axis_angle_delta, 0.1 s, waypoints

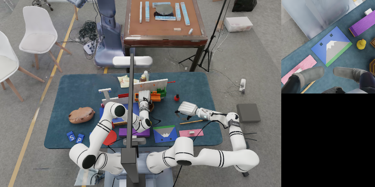R 266 -298 283, -22 27 -94, 60 79 9, 14, tips 3 99 117, -12 114 148, -15 79 83, -30 81 74, -49 81 77. L 440 -116 229, 17 -59 -79, 98 10 14, 4, tips 1 96 113, 26 106 140, 27 71 84, 38 80 72, 51 86 60. Camera -151 -24 1290, 52 -2 -85, -4 -100 0

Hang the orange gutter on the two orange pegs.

right position: 0.0 0.0 0.0; rotation: 0.84 -0.44 0.32 0.3; gripper: 2.1; thumb: 0.0 0.0 -0.1; index: 0.0 -0.1 0.0; ring: 0.0 0.0 0.0
left position: 1.9 -0.8 0.1; rotation: 0.16 -0.36 0.92 6.3; gripper: 0.0; thumb: 0.0 0.0 0.1; index: 0.0 0.0 0.0; middle: 0.0 0.0 0.0
